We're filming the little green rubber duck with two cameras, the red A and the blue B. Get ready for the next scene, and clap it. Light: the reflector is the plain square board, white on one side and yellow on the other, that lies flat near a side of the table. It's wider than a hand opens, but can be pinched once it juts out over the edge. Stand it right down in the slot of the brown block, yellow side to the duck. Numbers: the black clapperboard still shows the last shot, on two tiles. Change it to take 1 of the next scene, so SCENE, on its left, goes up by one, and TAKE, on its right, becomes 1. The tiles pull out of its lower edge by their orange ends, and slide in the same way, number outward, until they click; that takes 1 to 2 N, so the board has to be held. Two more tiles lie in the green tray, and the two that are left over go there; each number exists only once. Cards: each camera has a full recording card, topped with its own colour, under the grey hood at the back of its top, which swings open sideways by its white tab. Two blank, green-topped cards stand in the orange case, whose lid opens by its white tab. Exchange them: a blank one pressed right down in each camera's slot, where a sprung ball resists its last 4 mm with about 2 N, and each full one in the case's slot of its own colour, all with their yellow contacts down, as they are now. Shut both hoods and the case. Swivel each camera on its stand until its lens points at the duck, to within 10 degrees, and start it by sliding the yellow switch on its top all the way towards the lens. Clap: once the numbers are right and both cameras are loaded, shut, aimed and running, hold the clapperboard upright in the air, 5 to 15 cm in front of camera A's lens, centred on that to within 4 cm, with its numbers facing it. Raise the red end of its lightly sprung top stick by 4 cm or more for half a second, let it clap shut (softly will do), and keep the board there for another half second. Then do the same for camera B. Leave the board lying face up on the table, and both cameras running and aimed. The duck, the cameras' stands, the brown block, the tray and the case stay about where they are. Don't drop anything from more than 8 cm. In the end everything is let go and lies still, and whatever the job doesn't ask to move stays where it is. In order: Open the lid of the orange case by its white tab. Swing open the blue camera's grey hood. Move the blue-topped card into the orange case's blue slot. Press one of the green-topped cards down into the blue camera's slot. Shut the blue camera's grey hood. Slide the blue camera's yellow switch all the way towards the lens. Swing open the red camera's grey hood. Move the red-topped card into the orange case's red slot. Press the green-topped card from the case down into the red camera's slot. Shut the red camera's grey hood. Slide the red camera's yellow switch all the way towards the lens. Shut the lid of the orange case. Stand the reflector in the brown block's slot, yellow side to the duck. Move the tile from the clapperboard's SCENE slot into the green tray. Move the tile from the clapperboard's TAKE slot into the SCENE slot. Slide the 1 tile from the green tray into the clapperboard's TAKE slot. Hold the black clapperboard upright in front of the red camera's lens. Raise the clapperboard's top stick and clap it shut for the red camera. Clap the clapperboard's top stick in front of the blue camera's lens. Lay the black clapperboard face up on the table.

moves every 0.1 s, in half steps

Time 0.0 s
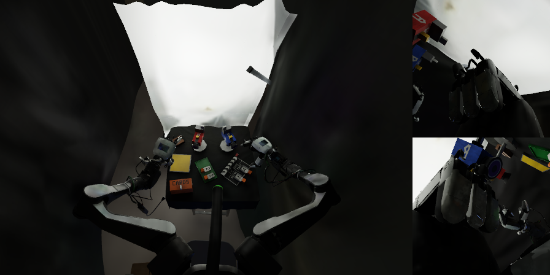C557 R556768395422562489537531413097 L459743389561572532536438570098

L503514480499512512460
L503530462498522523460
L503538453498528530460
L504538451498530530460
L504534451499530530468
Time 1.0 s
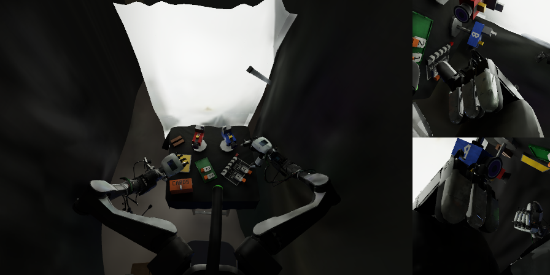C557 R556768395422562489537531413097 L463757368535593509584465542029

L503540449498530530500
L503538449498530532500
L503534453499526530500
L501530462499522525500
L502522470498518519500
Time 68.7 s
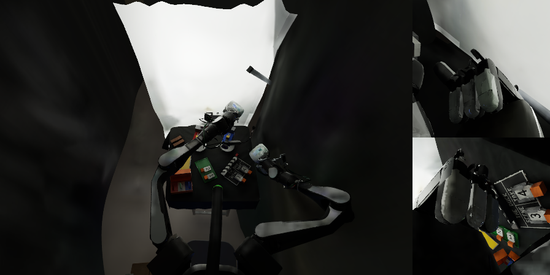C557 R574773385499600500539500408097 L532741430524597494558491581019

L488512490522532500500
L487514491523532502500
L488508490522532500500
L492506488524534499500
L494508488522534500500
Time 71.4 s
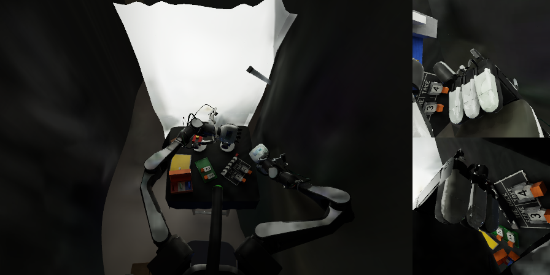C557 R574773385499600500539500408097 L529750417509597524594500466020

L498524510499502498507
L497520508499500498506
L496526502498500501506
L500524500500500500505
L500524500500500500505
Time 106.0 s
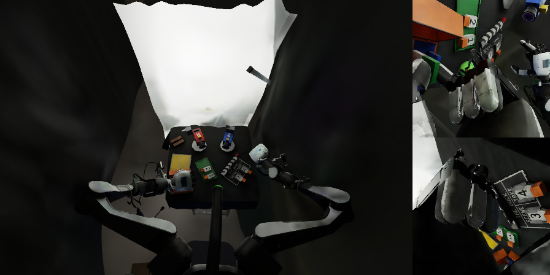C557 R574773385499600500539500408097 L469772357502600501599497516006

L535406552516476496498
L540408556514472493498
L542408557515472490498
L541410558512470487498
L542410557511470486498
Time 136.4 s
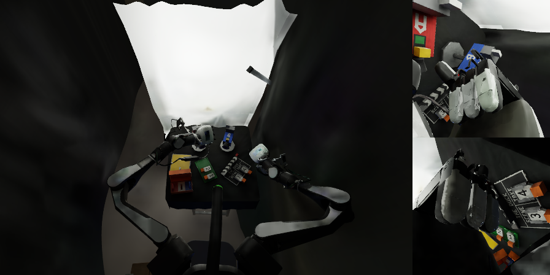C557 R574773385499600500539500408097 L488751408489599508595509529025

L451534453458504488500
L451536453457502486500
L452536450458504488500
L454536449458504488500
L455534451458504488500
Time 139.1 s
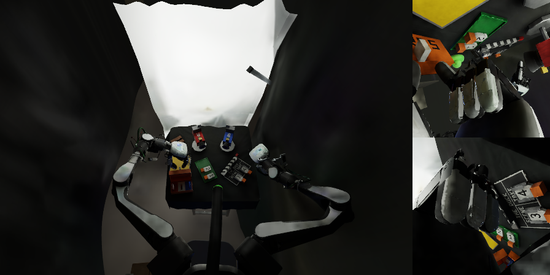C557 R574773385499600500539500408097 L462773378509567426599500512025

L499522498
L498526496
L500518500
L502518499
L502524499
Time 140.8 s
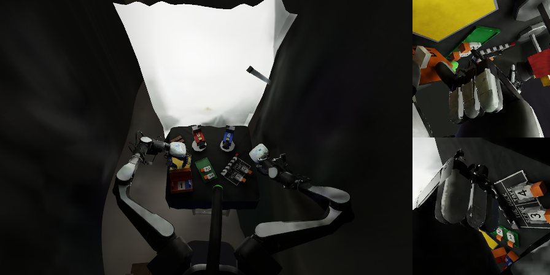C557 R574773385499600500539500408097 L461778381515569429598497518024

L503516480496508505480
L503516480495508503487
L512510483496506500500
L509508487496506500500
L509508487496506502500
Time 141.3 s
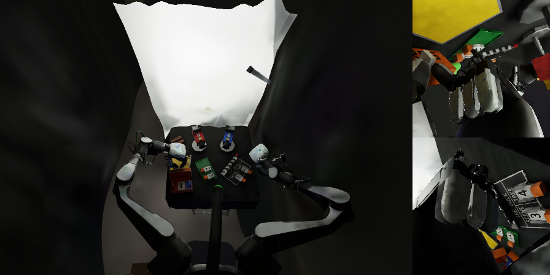C557 R574773385499600500539500408097 L461779380513568428599498516007

L507508487496506502500
L500508491
L498508492
L498508492
L498506492
L498506492
L498506492
L498506492
L498506492
L500494478505504504500
L500482464508506507500
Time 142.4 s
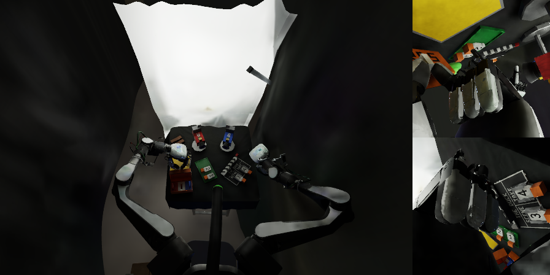C557 R574773385499600500539500408097 L462779378512570430599499516007

L501470453509506504500
L501468448508506503500
L502468438505506502500
L502472434506506504500
L503482431506506504500
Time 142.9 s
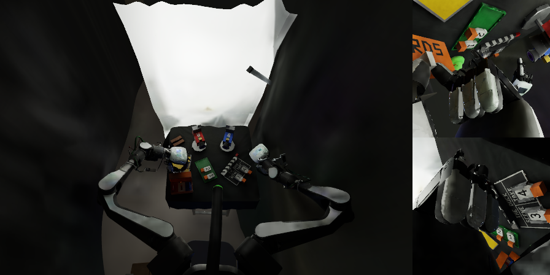C557 R574773385499600500539500408097 L463772370511578439599499516008

L504490428506506504500
L505500426506506504500
L505508426506506504500
L503512445500506504500
L503520453501504506500
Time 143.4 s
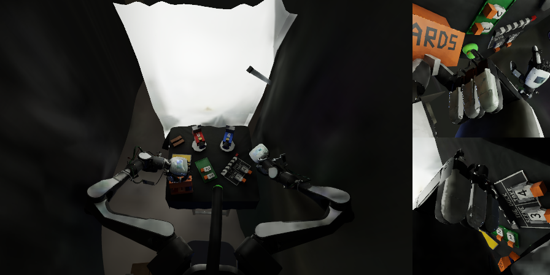C557 R574773385499600500539500408097 L465771356508581441599499511008

L502516477509500504500
L502512481511496504500
L501510488506496504500
L500510491504496503500
L500510491
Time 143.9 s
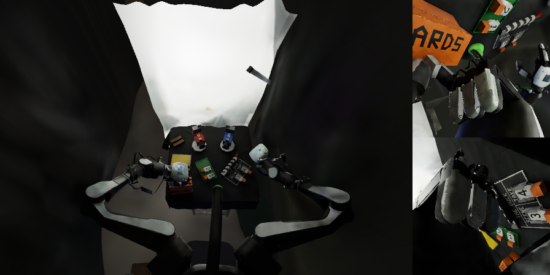C557 R574773385499600500539500408097 L465773351507584446599499511008

L500510491505496502500
L501510493505496502500
L501510493505496502500
L500508496505496502500
hold
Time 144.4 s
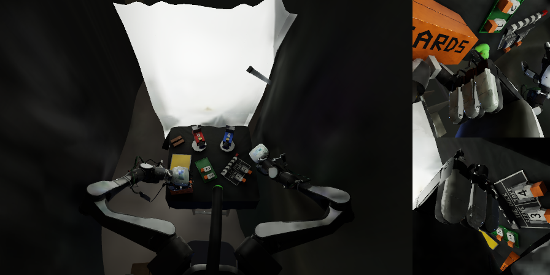C557 R574773385499600500539500408097 L465776348505586449599501510008

L497500504
L497496508
L497496508
L497496508
L497496508
L497496508
L498496505
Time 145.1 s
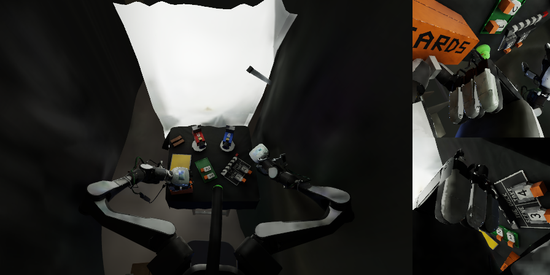C557 R574773385499600500539500408097 L466777348505586449599501511008

L497498504
hold
hold
hold
hold
L499500503500500500519
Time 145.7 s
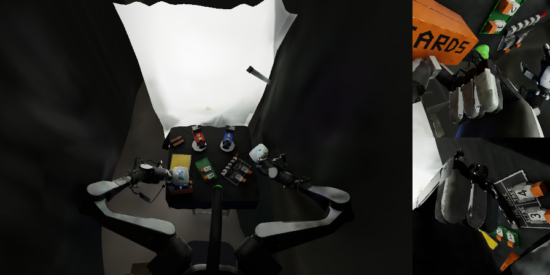C557 R574773385499600500539500408097 L465776348505586449599501512009

L500500500500500500519
L500500500500500500514
L501500497500500500510
L502500499500500500507
L500500500498500501506
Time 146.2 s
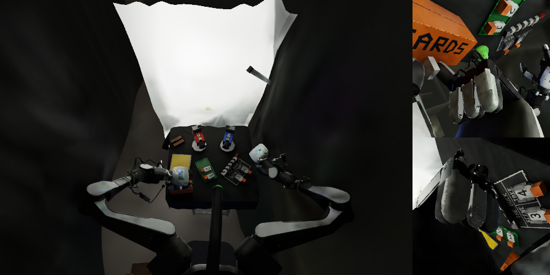C557 R574773385499600500539500408097 L465776348505586449599501512018

L500500500500500500505
L502500499500500500505
L502472499500500500505
L501444502500500500505
L511448521504486503505
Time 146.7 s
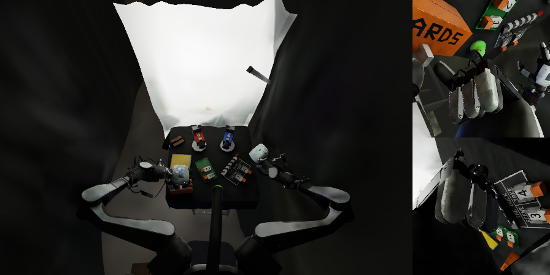C557 R574773385499600500539500408097 L466770349507585448599501515019

L517470538507470505505
L523492545506462508505
L531498543503462505505
L528504546501460506500
L528508546500460504500
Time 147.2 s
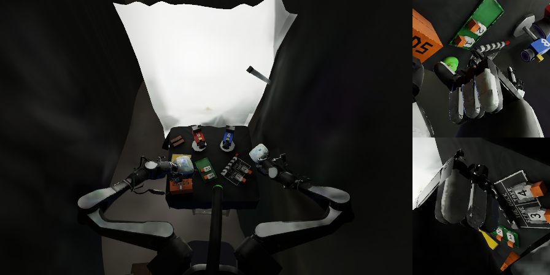C557 R574773385499600500539500408097 L471768359519586453589506546019

L524512546500462504500
L521514545499462503500
L519516546500462504500
L518516545499462503500
L516516546502462504500
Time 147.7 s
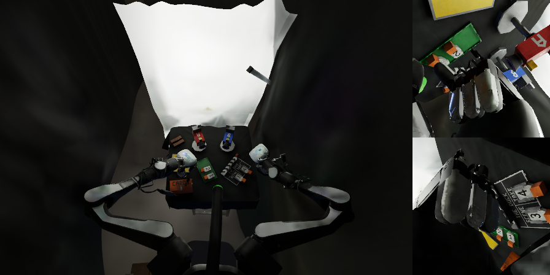C557 R574773385499600500539500408097 L474772370531587461568509573019

L516516546501460502500
L515518544500460500500
L517518543501462497500
L513518547504462500500
L511520548507462501500
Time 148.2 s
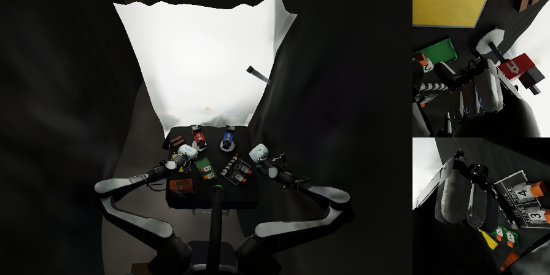C557 R574773385499600500539500408097 L477775381544586475539507592019

L510512529504476500500
L510512524504480500500
L508512525504478498500
L507514528504476500500
L505510515503486501500
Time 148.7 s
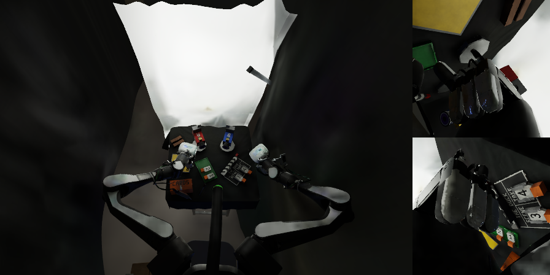C557 R574773385499600500539500408097 L479777387548587487521503598019

L506508512502490499500
L506508512502488499500
L503508514504486500500
L505510513504488498500
L505510513502488499500
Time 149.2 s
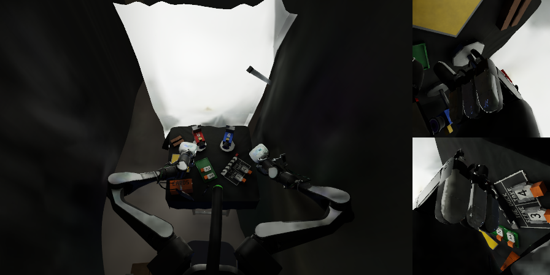C557 R574773385499600500539500408097 L479779391550586494511501599019

L503508514503488501500
L505504509502492499500
L506502504
L503502501
hold
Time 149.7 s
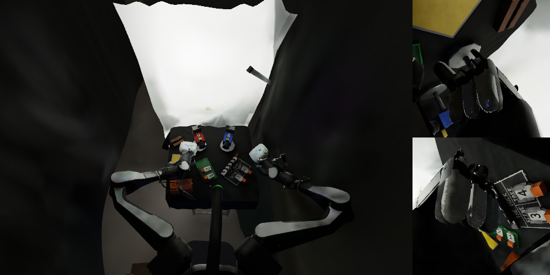C557 R574773385499600500539500408097 L480779392550587497507499600019

hold
L503518501500500500513
L504532500500500500513
L504538498501502502511
L504530498501502502508
L502522499501500502506
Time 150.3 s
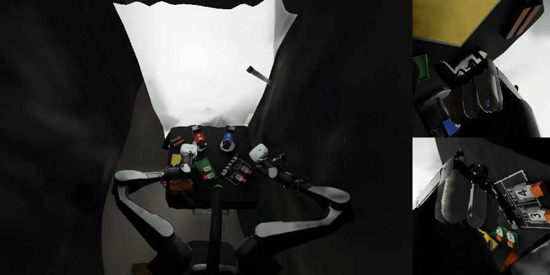C557 R574773385499600500539500408097 L481786392551586497506499600027

L500520500501500502505
L499518498501500502505
L497518499500500500505
L498516501500500500505
L498516501498502501505
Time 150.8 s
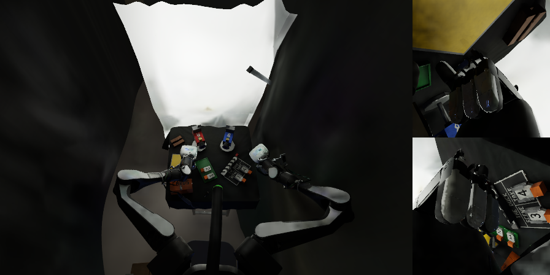C557 R574773385499600500539500408097 L480789392550586498505499600028

L500510500498502501505
L502506499500500500505
L502502499500500500505
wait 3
L500506500
L499512498
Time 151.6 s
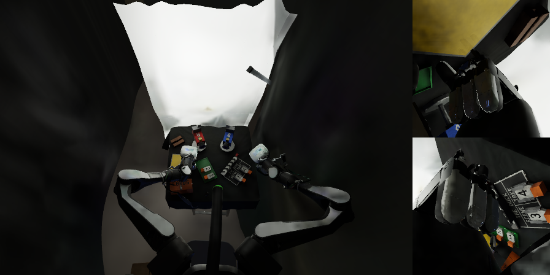C557 R574773385499600500539500408097 L480791392550586498506499600028

L499512498
L501512497
L501516497
L500500500
L500500500500500500500
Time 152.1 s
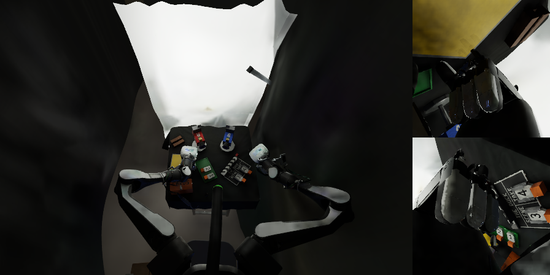C557 R574773385499600500539500408097 L480791393550586499506498600029

hold
hold
hold
L483502497
L467502497
L455502496
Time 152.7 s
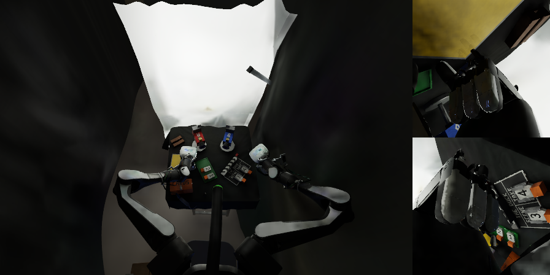C557 R574773385499600500539500408097 L479791392553585498507498600029

L443502498
L439502500
L435502500498498505500
L432502499499498507500
L430502500499498507500
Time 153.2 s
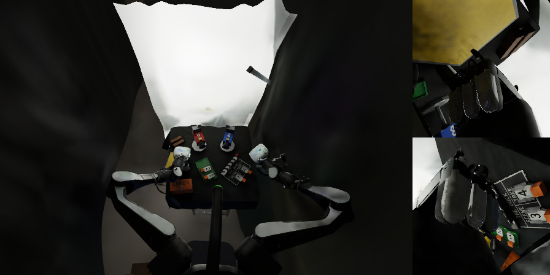C557 R574773385499600500539500408097 L470791391554584497508499600029

L437490500499498507500
L445478501499498507500
L466452504
L488428504
L506444504
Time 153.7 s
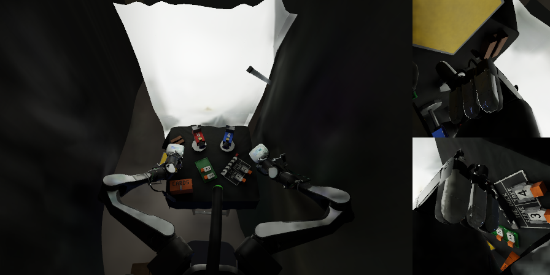C557 R574773385499600500539500408097 L461783392549587497507500600029

L506476499
L500496496
L501498497
hold
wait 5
L488496499493490490509
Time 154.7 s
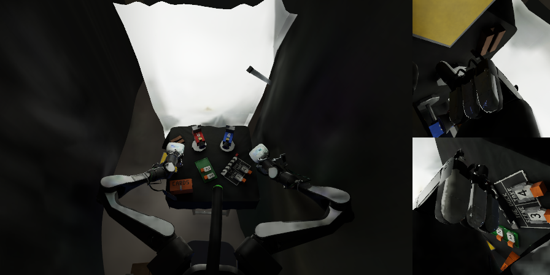C557 R574773385499600500539500408097 L462782392550587497506500600029

L475490499485478479509
L463486503480472474508
L457482508483470475507
L459482507483468475506
L462484504480470474505
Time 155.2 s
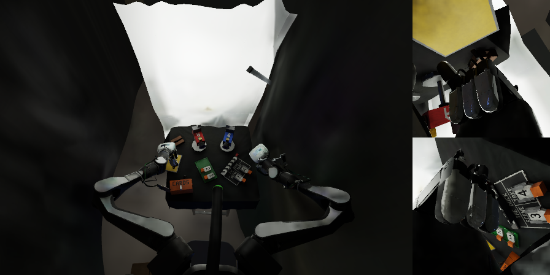C557 R574773385499600500539500408097 L455779391568574496486518597034

L464486505481470472505
L462486506481470472505
L462488504482470473505
L463486507481468472505
L462490506481468472505
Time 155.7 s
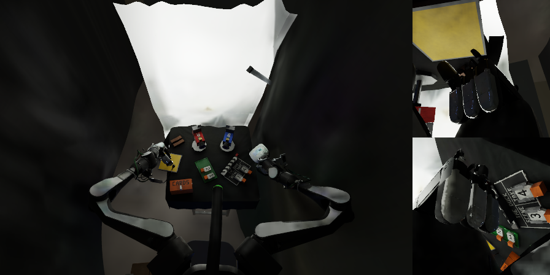C557 R574773385499600500539500408097 L446777390582557502471539587034

L463490507482466469500
L462492506481468472500
L461494507479468472500
L462494506481468472500
L462496506481468472500
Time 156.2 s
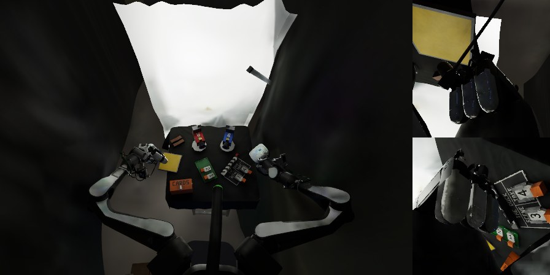C557 R574773385499600500539500408097 L439776391591540513464557574034

L462498504479468472500
L461500507479466472500
L464504505479468472500
L469506505479468472500
L471510506479468472500
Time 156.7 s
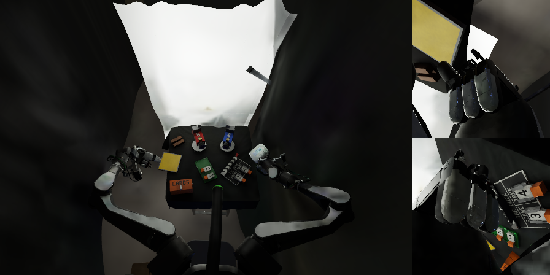C557 R574773385499600500539500408097 L429776391592522532463578551034

L471514504479470472500
L475522504479470472500
L478526505478468471500
L487532505478470471500
L492536502479472472500
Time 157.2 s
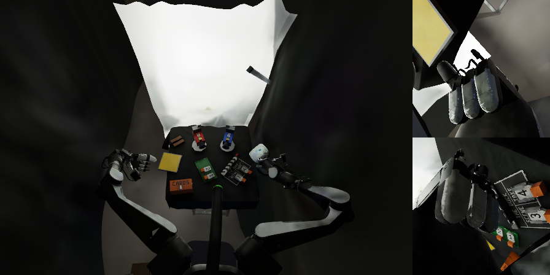C557 R574773385499600500539500408097 L423781392585509552473592528034

L498538501479472472500
L501542497479472472500
L503540496480476474500
L504536495483480480500
L504528498486484482500
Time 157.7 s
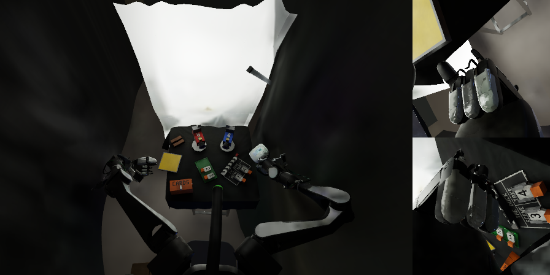C557 R574773385499600500539500408097 L422788392575503567487599511034

L504518498492492488500
L501516497494492492500
L501516497493490490500
L501518497489490488500
L503520496489488488500
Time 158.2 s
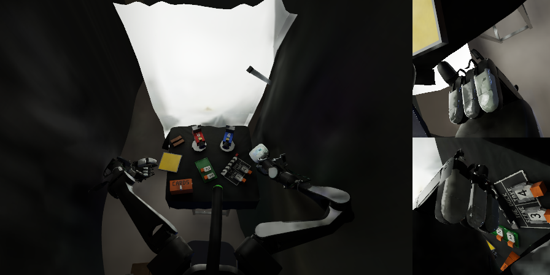C557 R574773385499600500539500408097 L422792392568500574496600503034

L503520496493492490500
L502512495495496496500
L501506497
hold
hold
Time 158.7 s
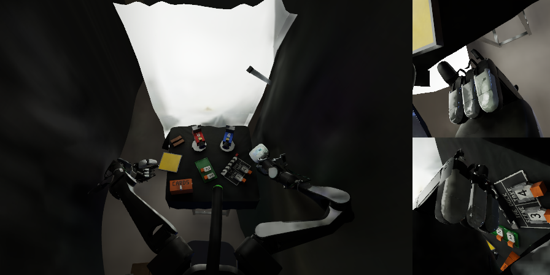C557 R574773385499600500539500408097 L423794391566500576500600500034

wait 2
L515500499499502498500
L529500499
L524498499
L521496498
L520496499
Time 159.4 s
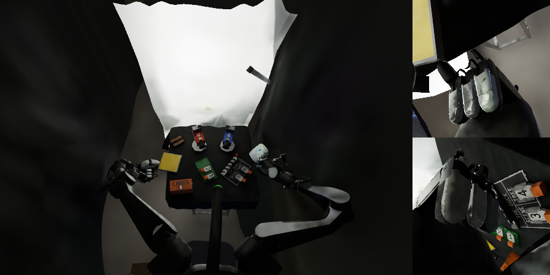C557 R574773385499600500539500408097 L427794391566500575500600499034

L520496499
L513498500
L512498501
L513498500
L517498498
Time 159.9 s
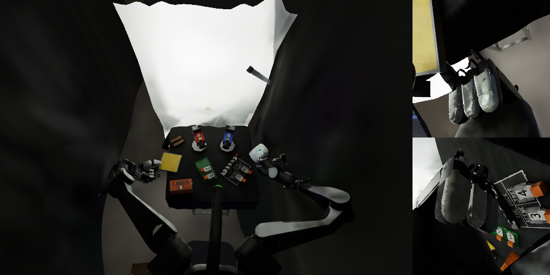C557 R574773385499600500539500408097 L431794390566500575500600499034

L517498498
L513498500
L507498501
hold
hold
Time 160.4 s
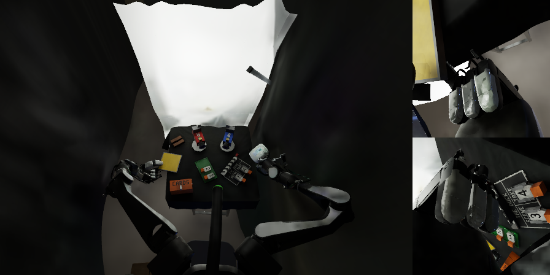C557 R574773385499600500539500408097 L432794390566500575500600499034

hold
L501498502502500499464
L501498502502500499464
L500500500500500500477
L500500500500500500495
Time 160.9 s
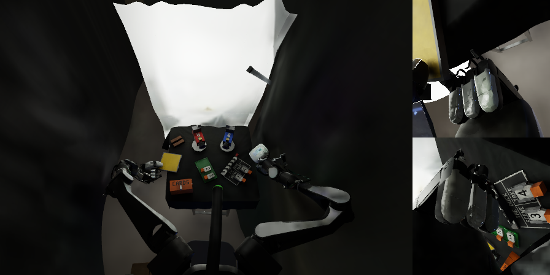C557 R574773385499600500539500408097 L432794390566500575500600500010

L500500500500500500495
L500500500500500500495
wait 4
L500476500
L500452500
L502436513506506508495
L500432527515510517495
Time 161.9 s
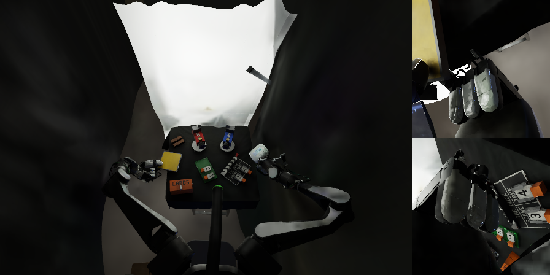C557 R574773385499600500539500408097 L433787390568502573496600501010

L500442536522516525495
L499452538522518529495
L502458539523520531495
L506460538523522533495
L505462536523522533495
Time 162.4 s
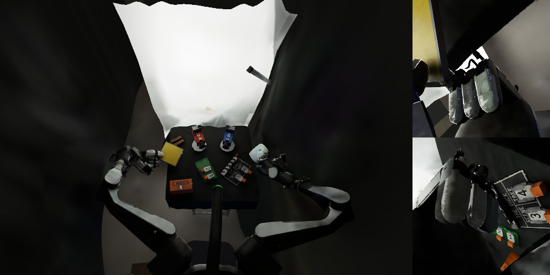C557 R574773385499600500539500408097 L434777399577508563474594520010

L505462536523522533495
L505462536523520531495
L505462536523520531495
L505464536523520531495
L507466537521520532495
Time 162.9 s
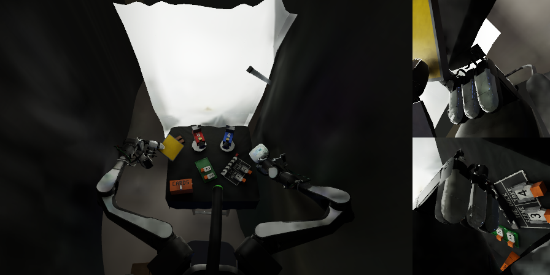C557 R574773385499600500539500408097 L435768408583519553455579542010

L508466538521520532495
L511466539523520531495
L519468542522520529495
L522472543522520529495
L524476544522520529495
